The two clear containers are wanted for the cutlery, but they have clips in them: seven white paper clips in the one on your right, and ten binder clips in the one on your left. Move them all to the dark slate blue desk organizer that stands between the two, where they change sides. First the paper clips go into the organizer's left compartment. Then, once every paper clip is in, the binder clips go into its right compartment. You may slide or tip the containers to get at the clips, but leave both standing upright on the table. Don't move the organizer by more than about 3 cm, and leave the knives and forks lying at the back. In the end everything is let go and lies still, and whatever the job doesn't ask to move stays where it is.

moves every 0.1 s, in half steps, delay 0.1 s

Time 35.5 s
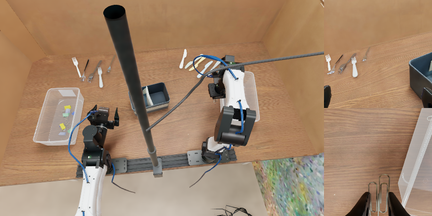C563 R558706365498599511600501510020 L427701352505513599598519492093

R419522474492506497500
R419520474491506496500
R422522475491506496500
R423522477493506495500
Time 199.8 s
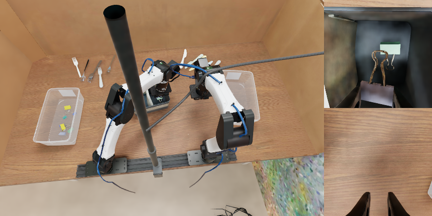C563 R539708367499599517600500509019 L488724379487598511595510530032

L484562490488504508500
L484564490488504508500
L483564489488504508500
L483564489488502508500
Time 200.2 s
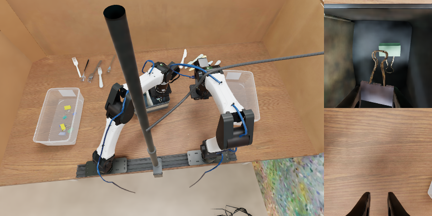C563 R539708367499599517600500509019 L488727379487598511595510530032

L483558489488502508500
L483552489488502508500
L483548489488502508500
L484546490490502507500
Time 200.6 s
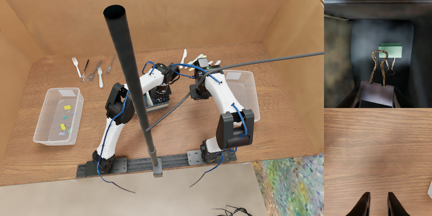C563 R539708367499599517600500509019 L488729379486599511595510530032

L484546490490502507500
L484546490490502507500
L486536491490502507500
L493522495496502505500
L498506496
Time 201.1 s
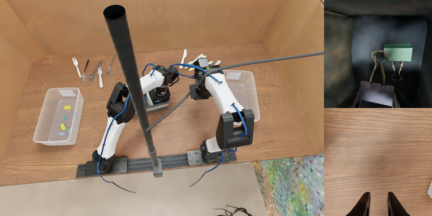C563 R539708367499599517600500509019 L486734378483598507595514529032

hold
L503496501
L503496501
L503496501
L503496501
L503496501
L503496501
L503496501
L503496501
L503496501
L503496501
hold
L503496501
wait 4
L501496502499500498514
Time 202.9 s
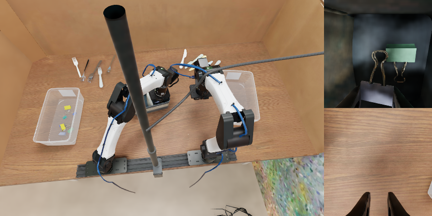C563 R539708367499599517600500509019 L485735378482598506595515529032

L501496502499500498508
hold
hold
hold
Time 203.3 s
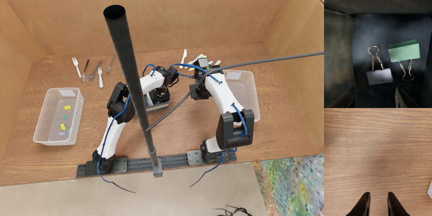C563 R539708367499599517600500509019 L486735378483598506595515529040

hold
hold
L502456499
L502412499
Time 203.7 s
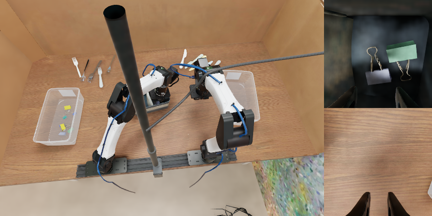C563 R539708367499599517600500509019 L486734378483598506595515529040

L503396505
L504402507506500495500
L485418501507500496500
L467424497507498496500
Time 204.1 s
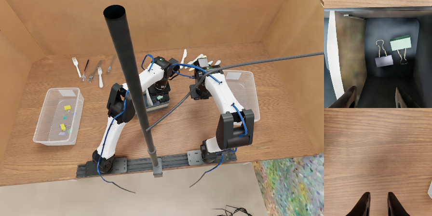C563 R539708367499599517600500509019 L486719378482598505595515528040

L441436494507494496500
L422446493507492496500
L404470484504490500500
L404490484503490501500
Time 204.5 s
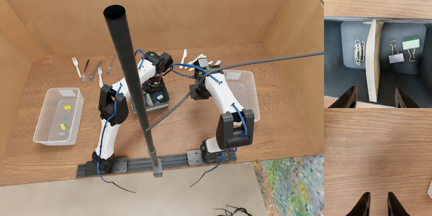C563 R539708367499599517600500509019 L477710377484598508594512532040

L404500480502492504500
L404502480504492503500
L404500480504492503500
L404498480504492503500
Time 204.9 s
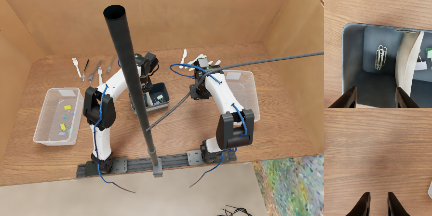C563 R539708367499599517600500509019 L463710375485598509592511538040

L404500480504492503500
L403502478505492504500
L405502477505492504500
L405502477505492504500
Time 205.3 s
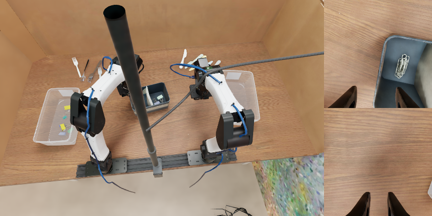C563 R539708367499599517600500509019 L448709373485598511590508544040

L405504477505494504500
L405506477502494504500
L407506476502494504500
L407508476502494504500
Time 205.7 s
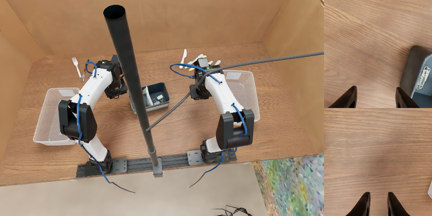C563 R539708367499599517600500509019 L433708371485598513587507550040

L410508474502494504500
L412508473501496502495
L414510472501496502495
L417510473501496502500
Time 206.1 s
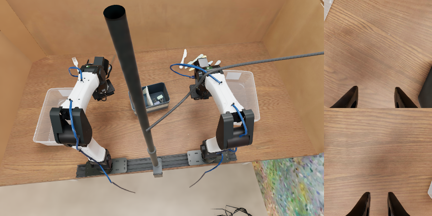C563 R539708367499599517600500509019 L418708369483597515583506555037

L418512472502496499500
L419512474502496499500
L421512473502496499500
L423512472502498499500
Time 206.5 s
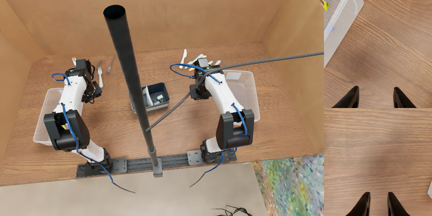C563 R539708367499599517600500509019 L403708367481597517579505561036

L423512472501496497500
L425510473501496497500
L425510476502496499500
L425512480504498498500
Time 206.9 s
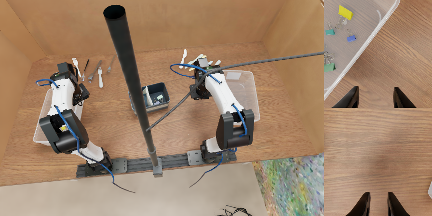C563 R539708367499599517600500509019 L388708364480596518576504565036

L424514483501498497500
L424516483501496497500
L420514489503496496500
L418510493504496498500
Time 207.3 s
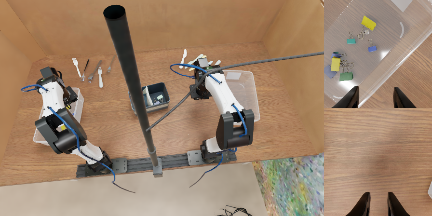C563 R539708367499599517600500509019 L375709360478596519572503569036

L419514495506496499500
L421522496506496499500
L431540493504496498500
L436556494503496496500
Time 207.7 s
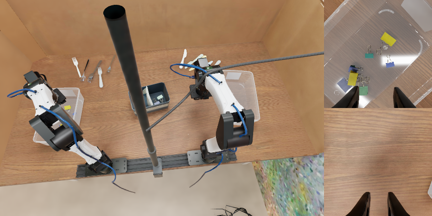C563 R539708367499599517600500509019 L360710358476595521568502573036

L458572497
L479582495499500494500
L500578491496502493500
L511578486495502489500
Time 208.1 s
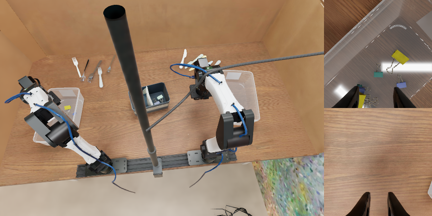C563 R539708367499599517600500509019 L352717359473593524567501574036

L511572486495502489500
L511568486495500489500
L512566485493500490500
L512560485494500492500
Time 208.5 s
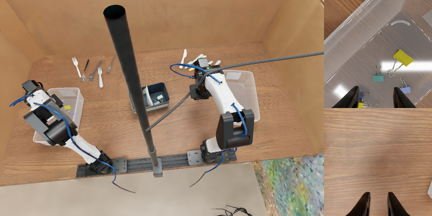C563 R539708367499599517600500509019 L351723359474594524567500574036

L512556485495500491500
L514552484495500491500
L514552484494500492500
L514552484494500492500
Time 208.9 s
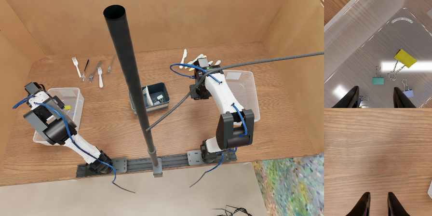C563 R539708367499599517600500509019 L351727359474593524568500574036

L512550485494500492500
L514544484494500492500
L512538485494500492500
L512534485494500492500
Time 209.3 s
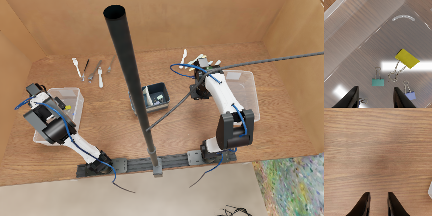C563 R539708367499599517600500509019 L351729359474594524568500574036

L512534485495500491500
L512534485495498491500
L511528487496498493500
L506516495
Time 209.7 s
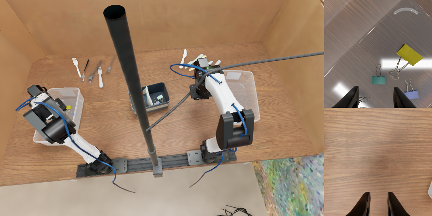C563 R539708367499599517600500509019 L353732358476595522568500574036

L502506499
hold
hold
hold
